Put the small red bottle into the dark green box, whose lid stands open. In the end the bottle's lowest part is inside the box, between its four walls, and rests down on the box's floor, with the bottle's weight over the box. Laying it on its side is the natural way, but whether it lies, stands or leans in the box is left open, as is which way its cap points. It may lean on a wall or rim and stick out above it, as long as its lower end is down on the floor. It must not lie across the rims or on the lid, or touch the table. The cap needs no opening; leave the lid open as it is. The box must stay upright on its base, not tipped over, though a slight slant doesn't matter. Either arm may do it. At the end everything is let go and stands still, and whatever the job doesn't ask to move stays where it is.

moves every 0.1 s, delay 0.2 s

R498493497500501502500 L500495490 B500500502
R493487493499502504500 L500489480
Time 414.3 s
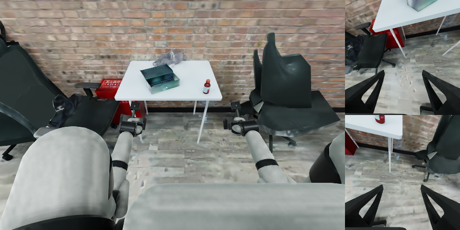C547 R587655383516566574597477499089e573604266 L442655383485565575597523500089e454605265

R493480490499504505500 L500485471
R494477489500505506500 L498489464
R492481490500504506500 L498491467e502509468
R491482490499504506500e483508494 L499489468e505508469
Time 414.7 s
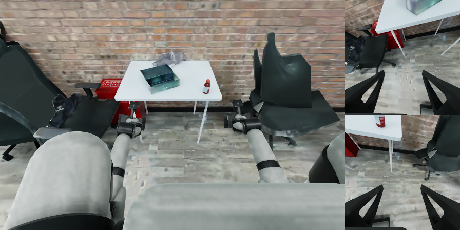C547 R585649381515567573598482496089e573605264 L442649377485564575597524499089e452606258

R492481488499504506500e480508495 L500486467
R490479490500503507500 L500486468
R489482491499503506500 L498489470
R492485492499503505500 L501491473
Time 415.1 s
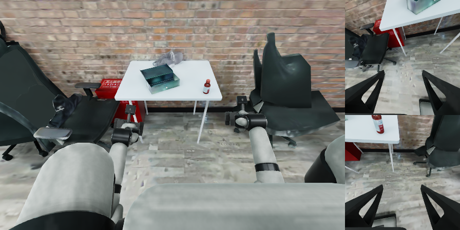C547 R584641376515568571599489490089e568608261 L442643365484564575597524500089e452609247

R492486494500503505500 L501492477
R495489495500503504500 L500494482
R495493496500502503500e486502501 L500496486
R495494497e486502501 L501496488
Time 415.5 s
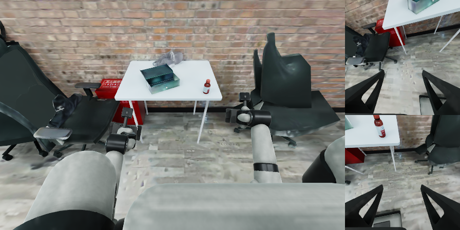C547 R582634373514570570599494486089e564609261 L442639356484564575597524500089e451609238

R495495497500500503500 L501496490
R495495498499500503500 L500497491
R496495498500501503500 L500497491
R494494499 L500497491
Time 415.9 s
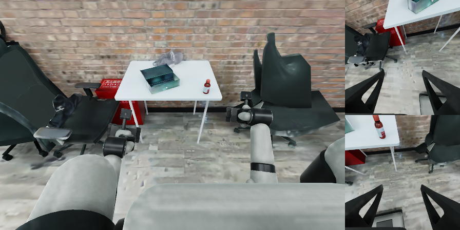C547 R581632372514570570599496484089e561609261 L442637352484564575597524500089e451609235

R496493499501501502500 L501497491
R496497498 L501498493
R497499499 L501499495
R498500500 L500500498
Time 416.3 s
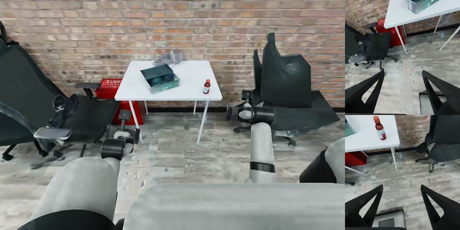C547 R580630371513570570599498483089e560609261 L442636350484564575597524500089e451609233

hold
R498500500
R498500500
hold
hold
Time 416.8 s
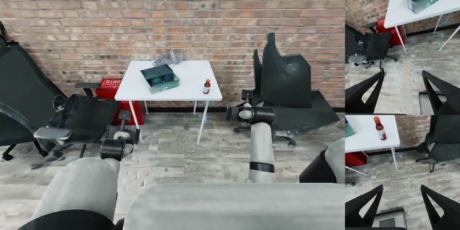C547 R580630371513570570599499483089e559609261 L442636349484564575597524500089e451609232

hold
B505501500
B510503500
B514504500
B518505500
B519505500
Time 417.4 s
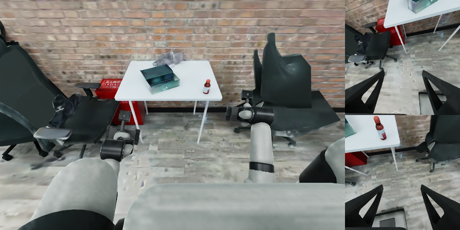C547 R580630371513571570598499483089e559609261 L442636349484565575597524500089e451609232

B519505500
B519506500
B519506500
B519506500
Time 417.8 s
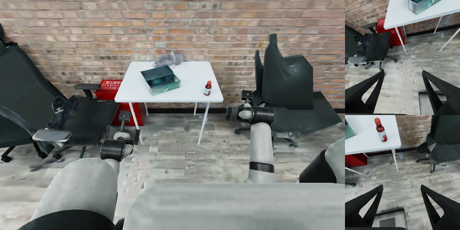C547 R580630371513571570598499483089e559609261 L442636349484565575597524500089e451609232

B519506500
B519506500
B519506500
B519505500
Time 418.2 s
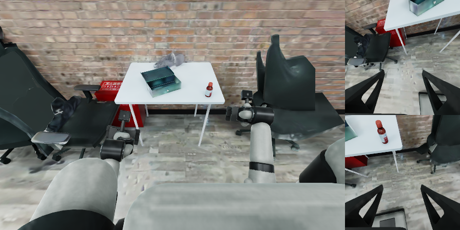C547 R580630371513571570598499483089e559609261 L442636349484565575597524500089e451609232

B519505500
B519505500
B518506500
B518506500
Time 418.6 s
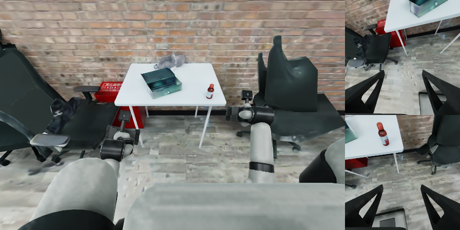C547 R580630371513571570598499483089e559609261 L442636349484565575597524500089e451609232

B518506500
B519506500
B519506500
B519506500
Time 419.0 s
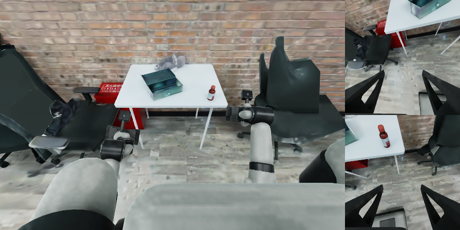C547 R580630371513571570598499483089e559609261 L442636349484565575597524500089e451609232

B519506500
B519505500
B519505500
B519505500
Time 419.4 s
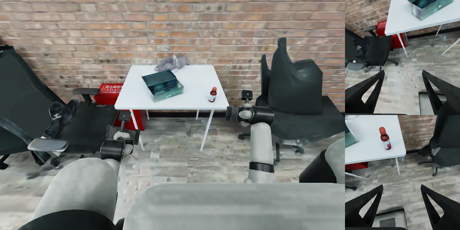C547 R580630371513571570598499483089e559609261 L442636349484565575597524500089e451609232

B519506500
B519506500
B519506500
B519506500
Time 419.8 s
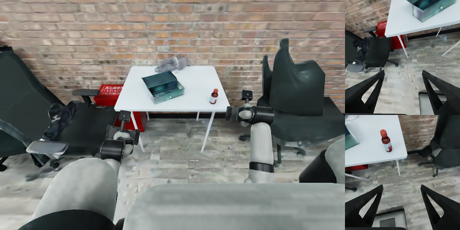C547 R580630371513571570598499483089e559609261 L442636349484565575597524500089e451609232

B519506500
B519506500
B519506500
B519505500
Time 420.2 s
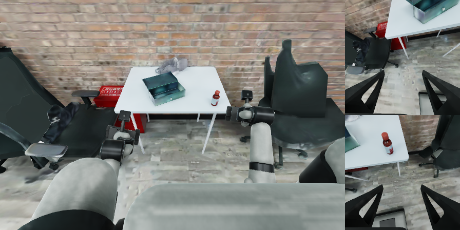C547 R580630371513571570598499483089e559609261 L442636349484565575597524500089e451609232

B519505500
B518505500
B518506500
B518506500
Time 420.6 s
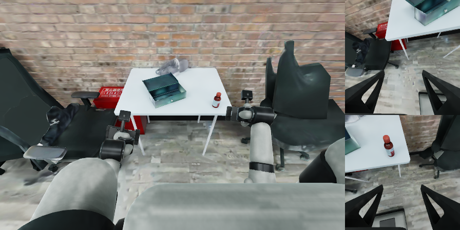C547 R580630371513571570598499483089e559609261 L442636349484565575597524500089e451609232

B519506500
B519506500
B519506500
B519506500
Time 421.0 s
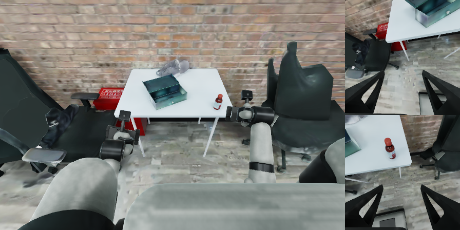C547 R580630371513571570598499483089e559609261 L442636349484565575597524500089e451609232

B519506500
B519505500
B519505500
B519505500
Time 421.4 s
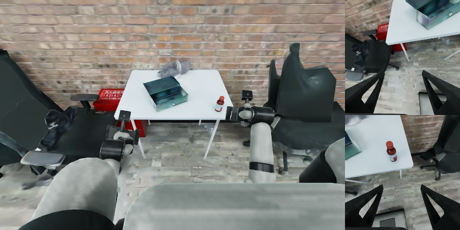C547 R580630371513571570598499483089e559609261 L442636349484565575597524500089e451609232

B519506500
B519506500
B519506500
B519506500
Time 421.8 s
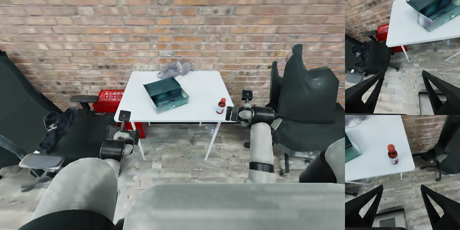C547 R580630371513571570598499483089e559609261 L442636349484565575597524500089e451609232

B518506500
B518506500
B518506500
B519505500
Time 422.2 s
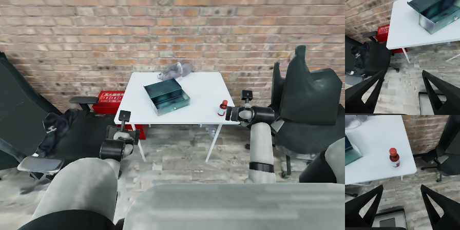C547 R580630371513571570598499483089e559609261 L442636349484565575597524500089e451609232

B519505500
B519505500
B519506500
B519506500
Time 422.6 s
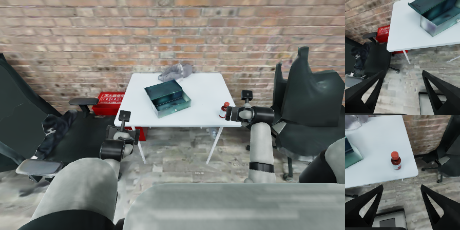C547 R580630371513571570598499483089e559609261 L442636349484565575597524500089e451609232

B519506500
B519506500
B519506500
B519506500
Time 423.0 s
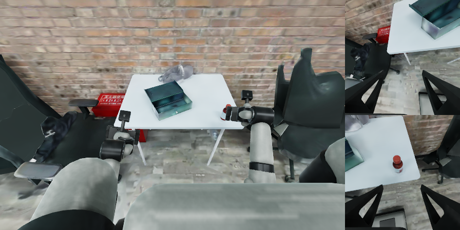C547 R580630371513571570598499483089e559609261 L442636349484565575597524500089e451609232

B519506500
B519505500
B514504500
B509503500
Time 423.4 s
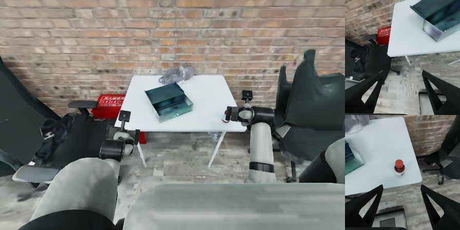C547 R580630371513571570598499483089e559609261 L442636349484565575597524500089e452609231

hold
hold
hold
hold
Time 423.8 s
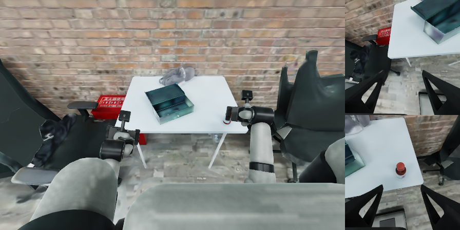C547 R580630371513571570598499483089e559609261 L442636349484565575597524500089e451609232

R500508506
R499516511499499501500
R499522513
R499517512
R499512511
R499510509
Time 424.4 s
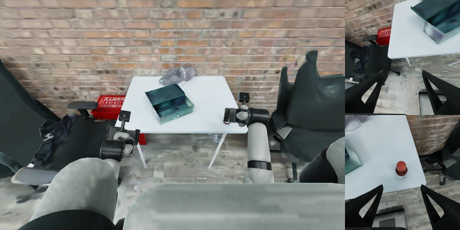C547 R580636374512572569599499483089e559609263 L442636349484565575597524500089e451609232

R499508507
R499507506
R500506506
R500507506
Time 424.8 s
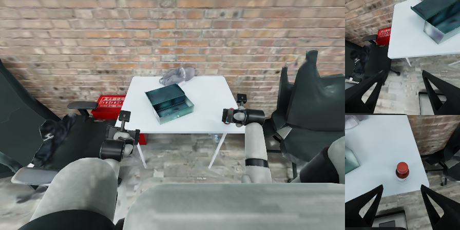C547 R579640377512572569599499483089e559608265 L442636349484565575597524500089e451609232

R500506506
R500506505
R500504503
R500501502
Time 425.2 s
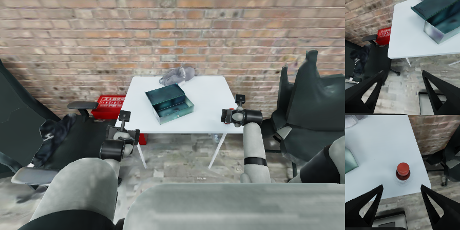C547 R579642379512572569599499483089e559608266 L442636349484565575597524500089e451609232

hold
hold
hold
hold
hold
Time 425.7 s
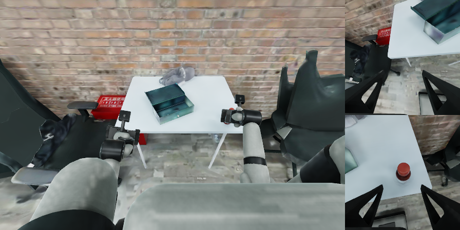C547 R579643379512572569599499483089e559608266 L442636349484565575597524500089e451609232

R502507507
R504513513500499500500
R505517518
R505517520
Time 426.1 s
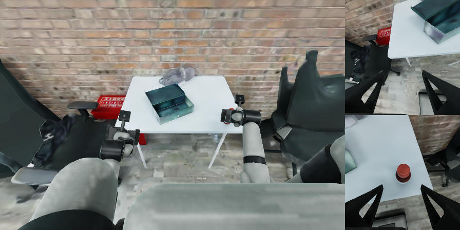C547 R580645381512572569599500483089e559607268 L442636349484565575597524500089e451609232

R504514519
R501511516
R501507512
R501505508
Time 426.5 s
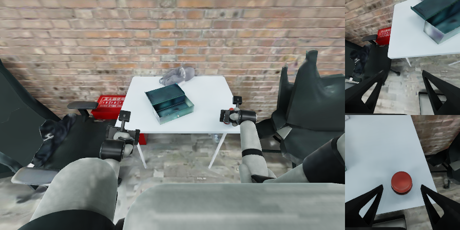C547 R582652388512572569599500484089e560604274 L442636349484565575597524500089e451609232

R501502504501500500460
R500500501501500500460
R499500500500500500460
R500500500500500500460
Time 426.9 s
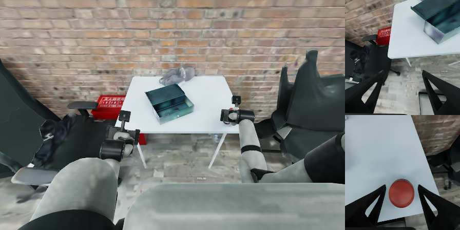C547 R582654391512571569599500484065e560602277 L442636349484565575597524500089e451609232

R500500499500500500460
R500501499500500500460
R500501499499500500460
R499491500
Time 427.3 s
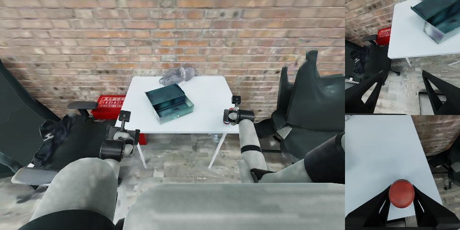C547 R582653391512571569599500484044e560602277 L442636349484565575597524500089e451609232

R498482501
R490467506
R482458511
R473453516
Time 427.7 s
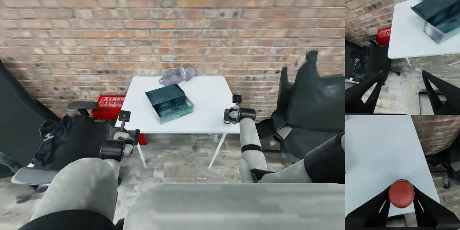C547 R582650390512572568599500483044e559602277 L442636349484565575597524500089e451609232

R469452520
R475460517
R480468513e482491512
R490482506e487495506
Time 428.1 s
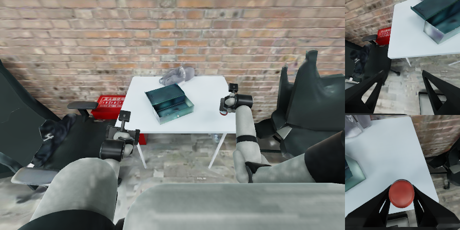C547 R573635395511572568599501484044e555599281 L442636349484565575597524500089e451609232

R493491503
R498496502
R499497501
R499497501
